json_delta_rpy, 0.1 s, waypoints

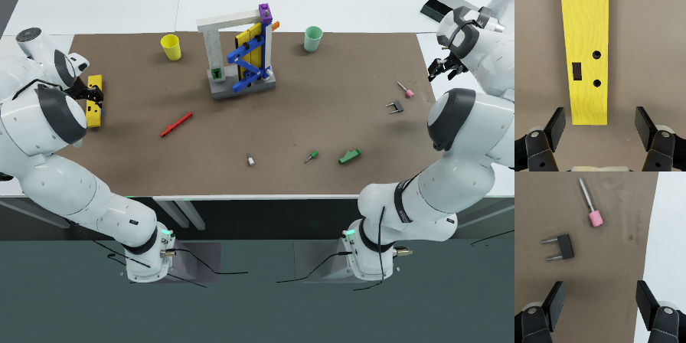R 505 -655 184, 10 1 -100, 8 -100 0, 69. L 460 637 84, 1 2 -100, 16 -99 -1, 75. Camera -226 3 1034, 40 0 -92, -1 -100 0

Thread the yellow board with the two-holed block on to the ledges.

{"right": {"position": {"x": 0.2, "y": -0.3, "z": -0.4}, "rotation": {"roll": 0.8, "pitch": -0.2, "yaw": 0.1}}, "left": {"position": {"x": 9.0, "y": 15.4, "z": 2.2}, "rotation": {"roll": -0.5, "pitch": 0.2, "yaw": 0.4}}}
